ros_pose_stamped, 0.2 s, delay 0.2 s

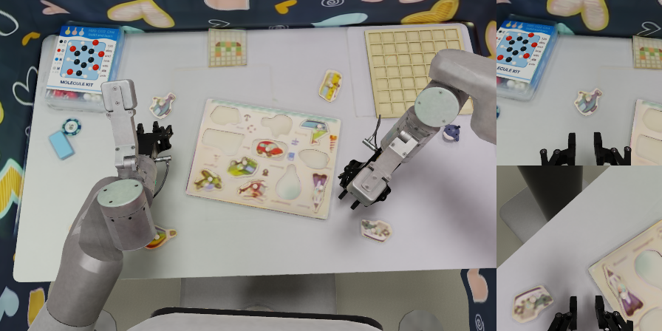R 297 -171 64, -41 37 -83, 67 74 0, 22. L 413 211 110, 74 11 -66, 15 -99 0, 22. Camera 135 13 839, 28 1 -96, 1 -100 -1
right_pose: {position: {x: 0.2967, y: -0.1714, z: 0.0641}, orientation: {x: -0.343, y: -0.894, z: -0.101, w: 0.270}}
right_gripper: {position: 0.0216}
left_pose: {position: {x: 0.4126, y: 0.2110, z: 0.1104}, orientation: {x: -0.908, y: -0.070, z: -0.411, w: 0.030}}
left_gripper: {position: 0.0216}

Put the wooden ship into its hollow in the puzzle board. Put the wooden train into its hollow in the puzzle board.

right_pose: {position: {x: 0.2807, y: -0.1938, z: 0.0692}, orientation: {x: -0.259, y: -0.933, z: -0.065, w: 0.243}}
right_gripper: {position: 0.0227}
left_pose: {position: {x: 0.4083, y: 0.2769, z: 0.1115}, orientation: {x: -0.910, y: -0.064, z: -0.410, w: 0.028}}
left_gripper: {position: 0.0222}
